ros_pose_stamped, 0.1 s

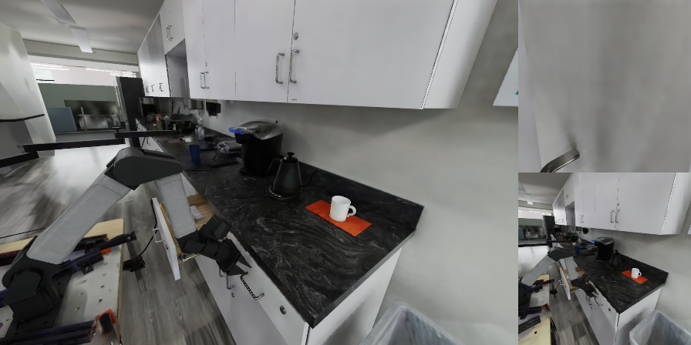R 478 -42 113, 70 0 -72, 72 1 70, 25. Camera 230 -480 664, 51 78 -36, 84 -54 3
pose: {position: {x: 0.4782, y: -0.0421, z: 0.1127}, orientation: {x: 0.653, y: 0.658, z: 0.264, w: 0.267}}
gripper: {position: 0.0254}

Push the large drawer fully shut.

pose: {position: {x: 0.4940, y: -0.0341, z: 0.1269}, orientation: {x: 0.640, y: 0.656, z: 0.286, w: 0.282}}
gripper: {position: 0.0268}
